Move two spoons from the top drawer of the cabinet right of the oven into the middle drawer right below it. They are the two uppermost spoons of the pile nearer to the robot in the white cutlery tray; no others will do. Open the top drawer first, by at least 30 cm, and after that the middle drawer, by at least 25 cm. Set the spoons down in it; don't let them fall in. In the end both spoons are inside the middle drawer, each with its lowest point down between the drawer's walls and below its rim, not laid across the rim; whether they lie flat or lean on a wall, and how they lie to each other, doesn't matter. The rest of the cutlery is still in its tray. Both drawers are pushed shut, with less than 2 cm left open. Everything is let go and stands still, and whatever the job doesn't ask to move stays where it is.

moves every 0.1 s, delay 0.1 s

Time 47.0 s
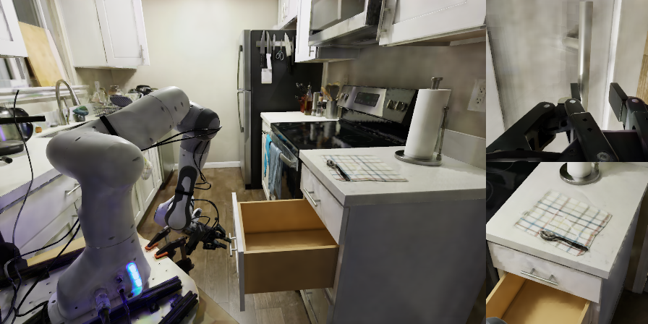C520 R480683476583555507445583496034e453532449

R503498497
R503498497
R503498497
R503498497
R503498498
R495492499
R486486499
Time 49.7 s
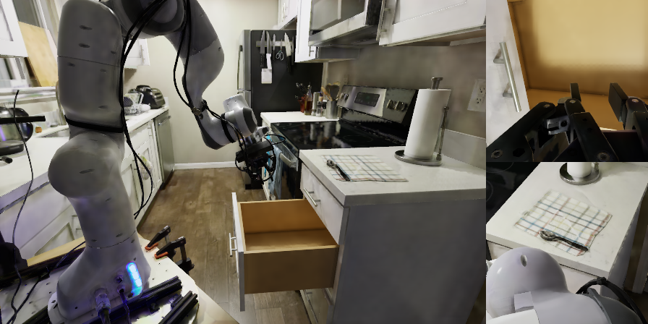C520 R525599469535594503406535503034e447468395

R567442486497496515500
R575442487497496516500
R578448490498496517500
R577465495499496513500
R578481498500496510500
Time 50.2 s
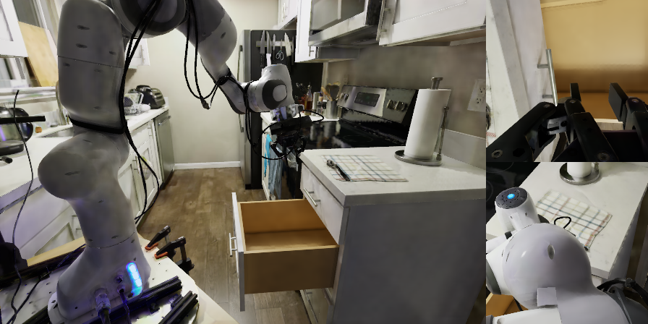C520 R550577464519598500402519503034e452470393

R579496500500496506500
R581505499500497505500
R580508497499497503500
R578509495498497502500
R566508495497497501500
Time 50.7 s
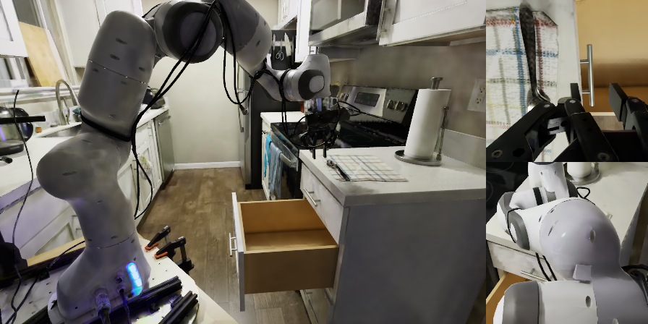C520 R575575464514599503401514503034e469481394

R554507495497497500500
R537504495496497499500
R525502493496497499500
R516500491496497499500
R511500489496497499500
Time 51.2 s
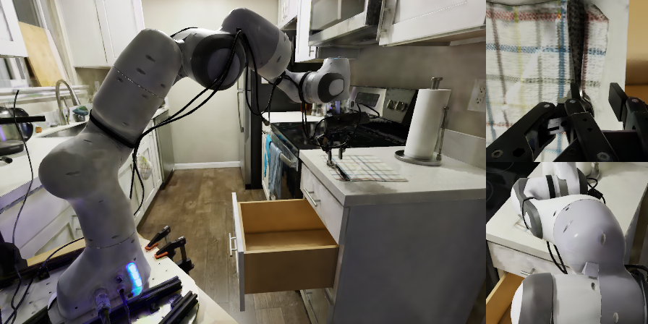C520 R586577466513599505401513503034e478491397

R509500487495497499500
R508501487495497499500
R508501487495497499500
R508501487495497499500
R509501486495497499500
R509501486495497499500
R509502486495498499500
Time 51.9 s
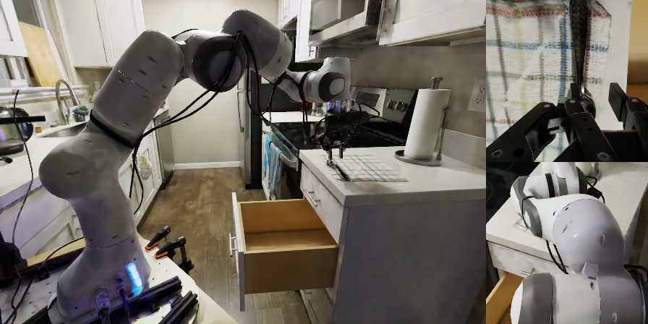C520 R586576467513599504401513503034e479492397

R509502486495498499500
R508502486495498499500
R508501486496498499500
R508501486496498499500
R508501486496498499500
R508501486496498499500
R508501486496498499500
R507501488496498499500
R505501492497498500500
